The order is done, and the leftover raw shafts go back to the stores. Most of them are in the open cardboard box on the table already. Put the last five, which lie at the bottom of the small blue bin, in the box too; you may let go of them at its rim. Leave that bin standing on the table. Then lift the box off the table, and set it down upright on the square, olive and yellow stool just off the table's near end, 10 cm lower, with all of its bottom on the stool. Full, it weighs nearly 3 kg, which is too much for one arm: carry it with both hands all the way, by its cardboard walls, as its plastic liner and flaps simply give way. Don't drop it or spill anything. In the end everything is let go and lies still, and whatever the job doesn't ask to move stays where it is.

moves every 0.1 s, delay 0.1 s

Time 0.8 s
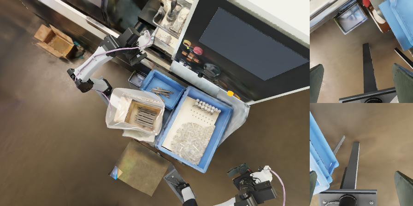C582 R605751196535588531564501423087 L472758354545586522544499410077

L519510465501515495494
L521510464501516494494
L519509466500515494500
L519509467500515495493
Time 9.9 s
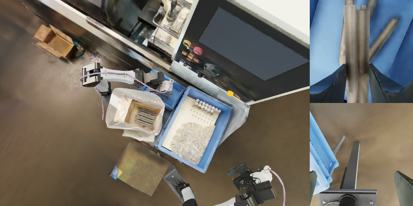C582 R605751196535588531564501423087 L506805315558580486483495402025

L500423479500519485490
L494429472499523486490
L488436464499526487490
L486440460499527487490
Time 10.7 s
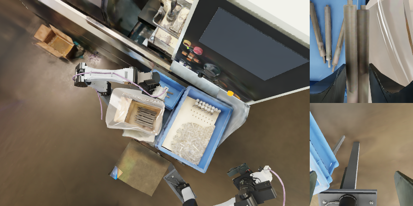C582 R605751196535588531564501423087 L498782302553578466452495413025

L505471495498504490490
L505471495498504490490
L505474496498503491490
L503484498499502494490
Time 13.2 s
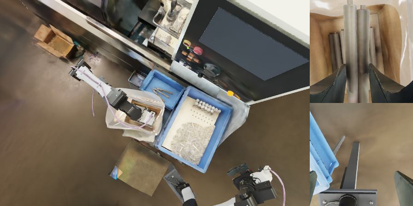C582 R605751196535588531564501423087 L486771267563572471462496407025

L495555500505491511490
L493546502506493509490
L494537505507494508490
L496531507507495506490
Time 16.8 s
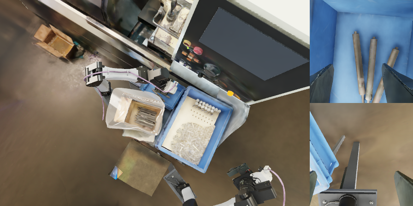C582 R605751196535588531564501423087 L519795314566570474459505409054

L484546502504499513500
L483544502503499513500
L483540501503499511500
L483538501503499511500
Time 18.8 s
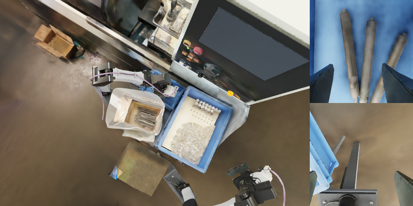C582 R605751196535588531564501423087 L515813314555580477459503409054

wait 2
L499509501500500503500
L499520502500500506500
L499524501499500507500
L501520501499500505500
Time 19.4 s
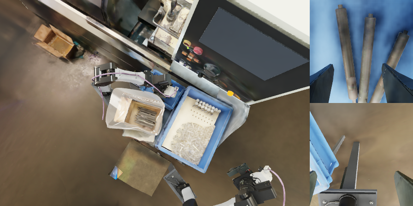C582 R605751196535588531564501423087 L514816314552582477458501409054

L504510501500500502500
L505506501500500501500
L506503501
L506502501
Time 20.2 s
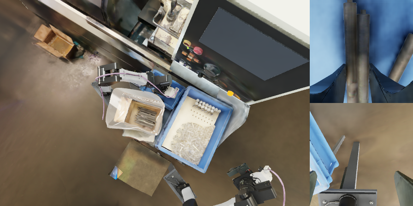C582 R605751196535588531564501423087 L513821314547585477458499409025

L504502501500499500476
L504502501500499500476
L504490501500499497490
L505477501500499493490
L505457501500499488490
L505437501500499483490
L507420500497500481490
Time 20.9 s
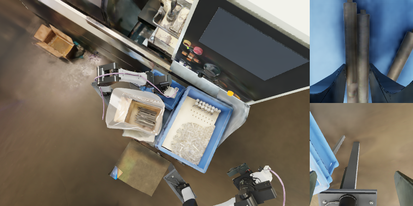C582 R605751196535588531564501423087 L513818314549584477458500409025

L508416500495500483490
L505419495492502487490
L505416492491503486490
L495418482492505486490
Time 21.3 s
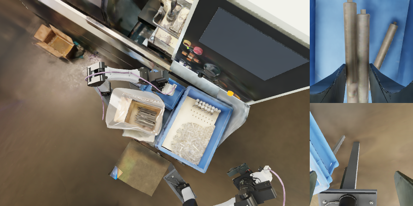C582 R605751196535588531564501423087 L511803314554581475458500409025

L485422473493507487490
L484435474495506488490
L489448476496506489490
L494458481496504490490
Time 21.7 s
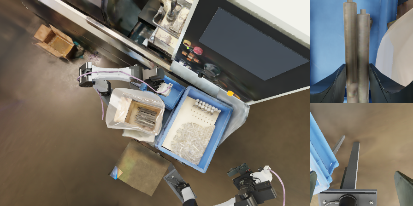C582 R605751196535588531564501423087 L504787309555577468453497412025

L495464484497503491490
L497464486497503491490
L497464487497503491490
L498465489497502491490
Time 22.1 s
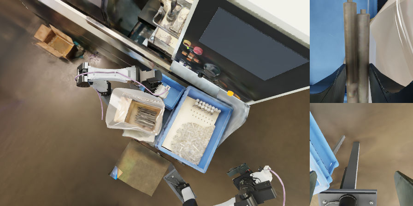C582 R605751196535588531564501423087 L502784305554577466451496413025

L498465489497502490490
L498464488497502490490
L499465489497502490490
L501468491498502491490
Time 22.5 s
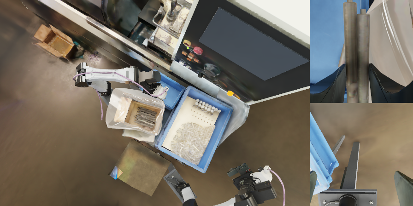C582 R605751196535588531564501423087 L500783304553577465449496414025

L503469493498501491490
L503470494498501490490
L504471495498501490490
L503471495498500491490
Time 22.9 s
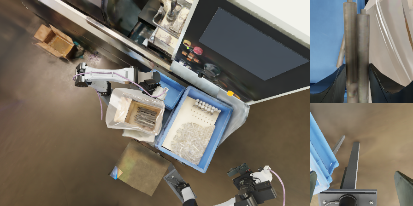C582 R605751196535588531564501423087 L499782302553577465448496414025

L504474496498500492490
L502484497498500495490
L501495498
hold
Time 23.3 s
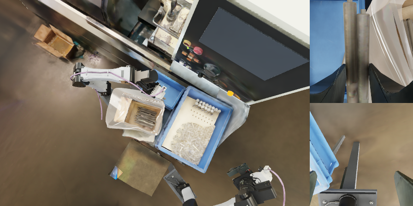C582 R605751196535588531564501423087 L500774302559572464448499414025

hold
hold
hold
hold
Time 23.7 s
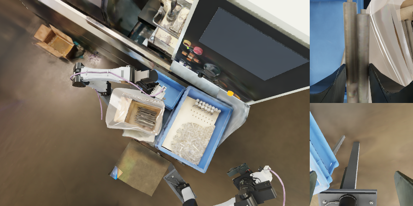C582 R605751196535588531564501423087 L500774301559572463448499414025

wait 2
L494493487500498500490
L489484474499495499490
L484482467499491498490
L483481470500487498490
L485488474501484499490
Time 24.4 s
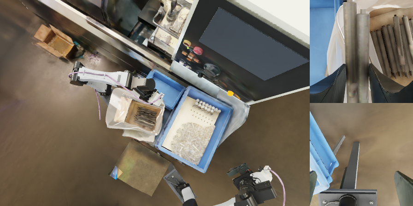C582 R605751196535588531564501423087 L496771290559571461447498415025

L487494476501482499490
L488499478502481500490
L488501479502481500490
L490510481502481501490
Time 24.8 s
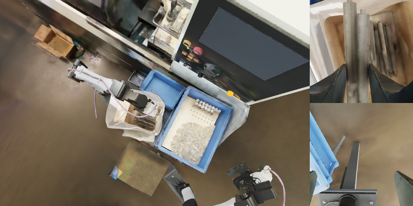C582 R605751196535588531564501423087 L490769276561571466453497412025

L491518483503481503490
L496521490504483503490
L499532497504486505490
L500540502505488506490
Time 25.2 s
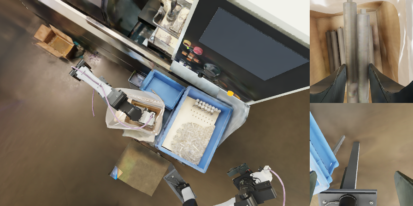C582 R605751196535588531564501423087 L485772266562573471462495408025

L498551503506491509490
L496551506509493510490
L497543509510495509490
L498530510508496506514
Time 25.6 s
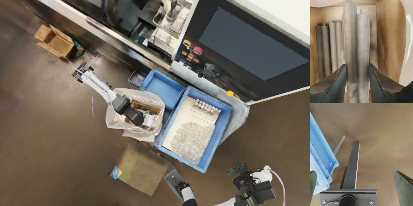C582 R605751196535588531564501423087 L485783264557579476468494405025

L499524511508496504510
L498521511507497503508
L497522512508497504500
L500500516506497497500
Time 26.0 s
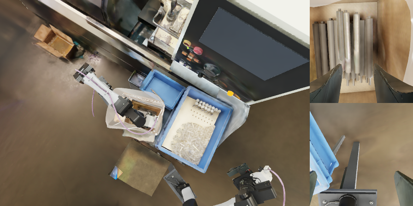C582 R605751196535588531564501423087 L486786264556580477469494405035

L502477521504498491500
L508464531502501486500
L514459539501504484500
L519471544502506487500
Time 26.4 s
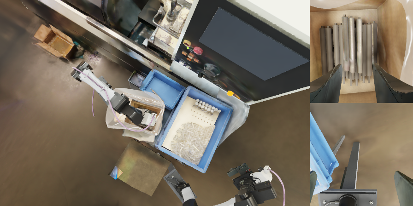C582 R605751196535588531564501423087 L486780265561575475468494405035

L519485542503509491500
L515498537504512495500
L512505534505514497500
L510511531505514499500
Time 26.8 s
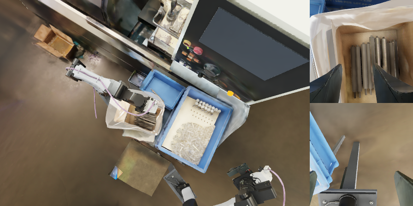C582 R605751196535588531564501423087 L494767280571563469464496407035

L509515530504515500500
L509518530503515500500
L510522529503515501500
L510528529503515502500
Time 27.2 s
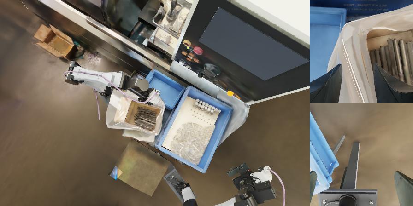C582 R605751196535588531564501423087 L499766290571559463456498410035

L511532530502516502500
L510537529502515502500
L509543526502515503500
L504542519502513503500
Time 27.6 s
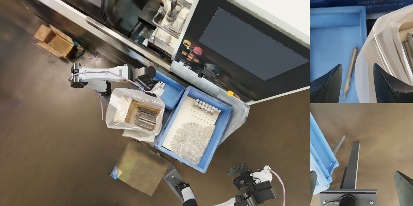C582 R605751196535588531564501423087 L505771302567558455445499416035

L500550515503511505500
L498555512504509506500
L497561512505508508500
L494565510506508510500
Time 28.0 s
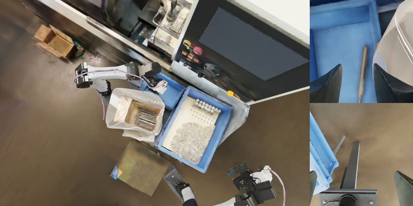C582 R605751196535588531564501423087 L508780306563559449437501423035

L492564508507508511500
L490560507507508511500
L490550506506506509500
L489545506505504509500
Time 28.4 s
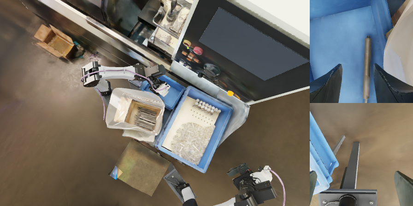C582 R605751196535588531564501423087 L509793307555565448431500427035

L487541505504503510500
L486541505503502511500
L486538505503501511500
L486535504502501510500
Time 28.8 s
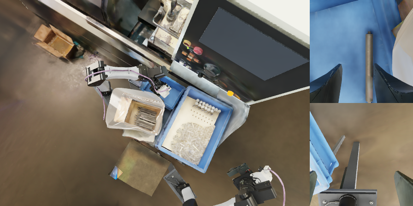C582 R605751196535588531564501423087 L510801308550568447428499430035

L486532505502500509500
L486531505502500509500
L485531504502500509500
L485532504503500509500
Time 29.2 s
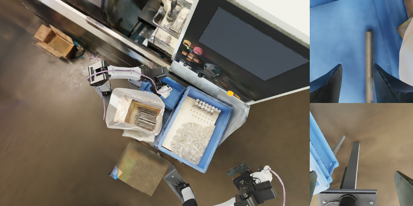C582 R605751196535588531564501423087 L510804308548570447428497431035

L485529504503500509500
L484527504502500508500
L484524504502500508500
L484523503502500507500
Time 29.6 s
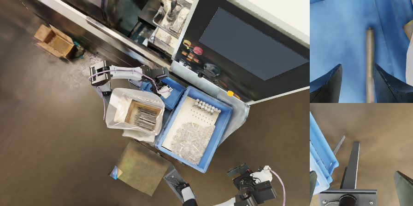C582 R605751196535588531564501423087 L510806308547571447428496431035

L484523503502500507500
L484523504502500508500
L488518503502500506500
L492511503501500504500
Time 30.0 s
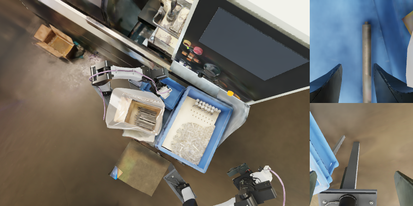C582 R605751196535588531564501423087 L508810308544573448428494431035

L494505502
L497502501
L498501499
hold
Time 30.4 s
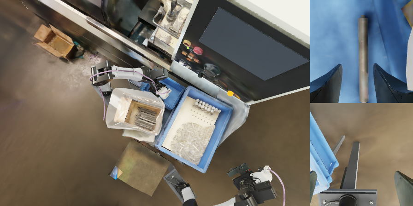C582 R605751196535588531564501423087 L506812308542574448428493431035

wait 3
L497511498499500504500
L494521496499500507500
L494525497499500508500
L497521498499500507500
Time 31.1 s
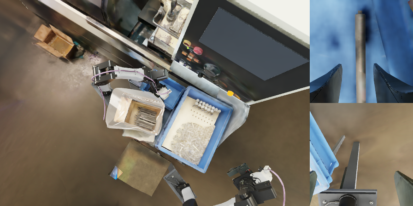C582 R605751196535588531564501423087 L505816308538576448428489431035

L501513498499500504500
L502508498
L503504498
L503504498
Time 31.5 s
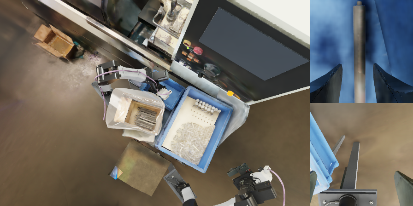C582 R605751196535588531564501423087 L504820308534578447429485431034

L503504498499500501466
L503504498499500501466
L502503498500500501486
L501503499500500501489
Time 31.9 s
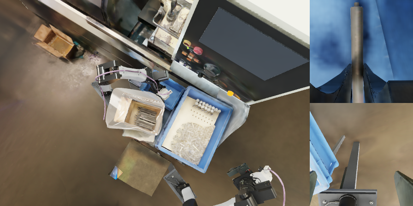C582 R605751196535588531564501423087 L504821308535577447429485431012

L501503499500500501489
L501503499500500501489
L503490501501500497490
L504478502501499492490
L506459504502498487490
L507441505502497482490
L509427503500496480490
L504426500497495483490
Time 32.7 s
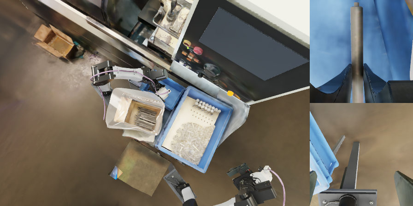C582 R605751196535588531564501423087 L505812308542575449428493431012

L501429496495492488490
L501425494494490490490
L501424490496487492490
L499426488499485494490
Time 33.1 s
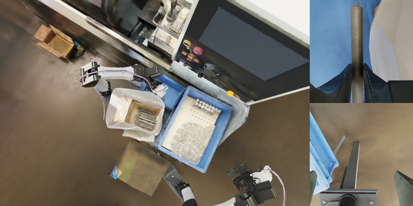C582 R605751196535588531564501423087 L503798308549571450432495427012

L495436485502485497490
L493444487504484499490
L498457494503486497490
L503467501502490495490
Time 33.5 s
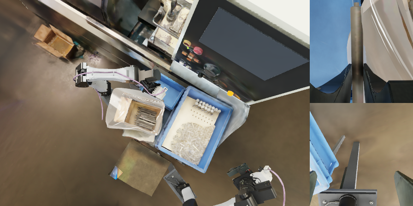C582 R605751196535588531564501423087 L499782302552574458442495419012

L504474504501493494490
L503476502500496493490
L504475501500497493490
L504475500500498492490
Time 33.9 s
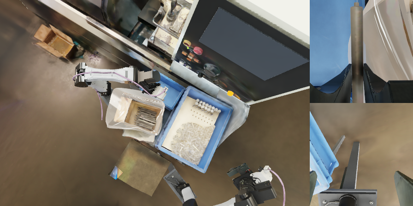C582 R605751196535588531564501423087 L499781302554575463448495415012

L503478499500499493490
L501485499500500495490
L501494500
hold
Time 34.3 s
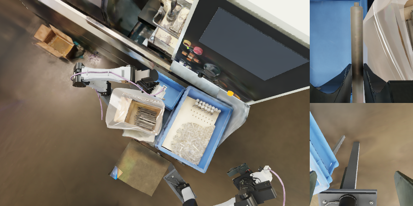C582 R605751196535588531564501423087 L500775302559572463448499414012

hold
hold
R494501507501492499500 L495492489500497499490
R487503514501485499500 L490483478499495499490
R488503512501486499500 L491484481499495499490
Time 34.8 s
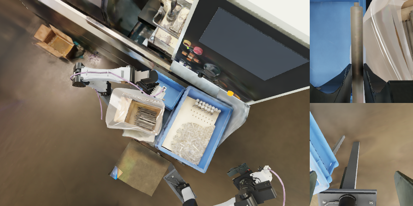C582 R605752197534589531565501424087 L499774300559572464448499414012

R484501516502482498500 L491487483499491499490
R482500518504479497500 L489494480500489501490
R477501522504474497494 L486497474500488501490
R476501523504473497494 L485499475500486501490
